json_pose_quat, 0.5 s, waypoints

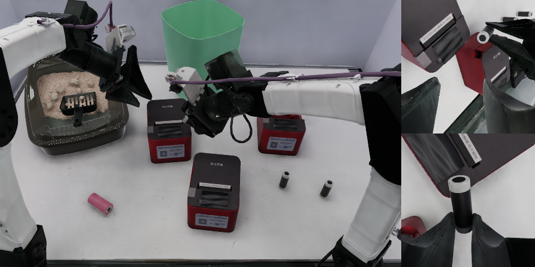R 334 -15 127, 46 56 -69, 87 -44 22, 19. L 360 122 194, 20 -75 -63, -29 -66 69, 43. Camera -243 3 699, 69 -2 -72, -1 -100 2
{"right": {"position": [0.334, -0.015, 0.127], "rotation": [0.109, -0.761, -0.517, -0.378], "gripper": 0.019}, "left": {"position": [0.360, 0.122, 0.194], "rotation": [0.400, 0.899, -0.093, 0.154], "gripper": 0.043}}

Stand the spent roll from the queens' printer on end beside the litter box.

{"right": {"position": [0.336, 0.041, 0.159], "rotation": [0.104, -0.739, -0.444, -0.497], "gripper": 0.000}, "left": {"position": [0.350, 0.116, 0.192], "rotation": [0.418, 0.894, -0.094, 0.133], "gripper": 0.044}}
